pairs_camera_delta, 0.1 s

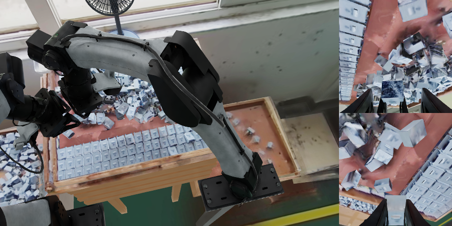R -225 -4 714, -17 55 82, 61 71 -35, 19. L -254 10 703, 37 15 92, -60 -72 36, 48. Camera 737, 1 -47 -88

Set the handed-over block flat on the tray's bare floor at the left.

R: grip=-13 | L: position x=+1 y=+4 z=+1 rotation rx=-0.4 ry=-0.6 rz=-0.3 grip=+1
